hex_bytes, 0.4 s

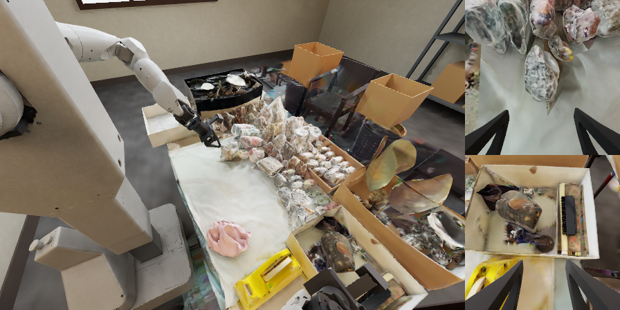R 249 529 69, 59 75 31, 46 0 -89, 49. L -80 599 671, 56 82 15, 33 -6 -94, 75. Camera 721, 0 72 69, 100 0 0

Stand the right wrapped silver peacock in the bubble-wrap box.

80080080080080080074080A7FE7FA7FC807803245
